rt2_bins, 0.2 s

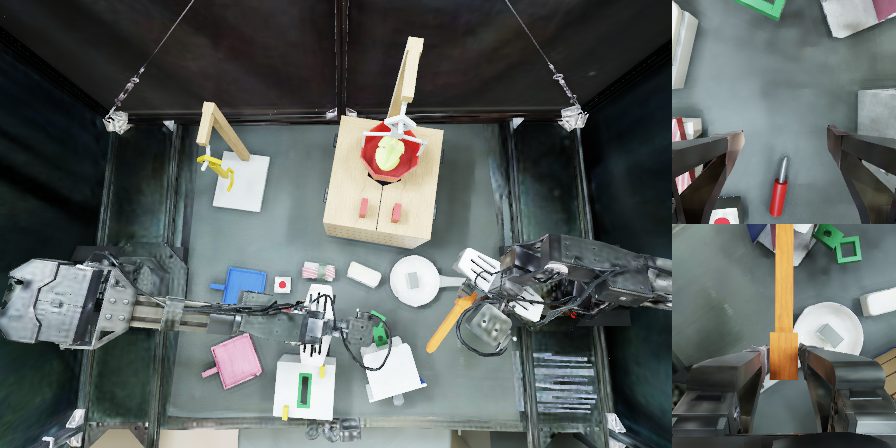R -26 -236 195, -31 25 -91, 61 79 1, 21. L -78 38 74, -6 -20 -98, -99 12 4, 61. Camera -1 1 881, 17 2 -98, 0 -100 -2

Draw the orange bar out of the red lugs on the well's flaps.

0 115 124 107 128 128 156 255 130 130 129 134 126 127 0
